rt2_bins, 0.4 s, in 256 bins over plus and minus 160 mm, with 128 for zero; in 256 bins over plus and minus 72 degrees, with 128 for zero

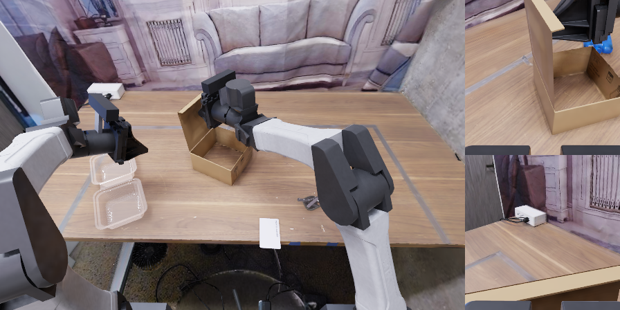R 531 128 181, 68 72 -14, 72 -69 0, 0. L 391 271 165, 63 -65 -42, -71 -70 1, 0. Camera -62 24 622, 69 1 -72, 1 -100 -1

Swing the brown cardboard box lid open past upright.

0 128 128 128 128 128 128 255 128 128 128 128 128 128 255
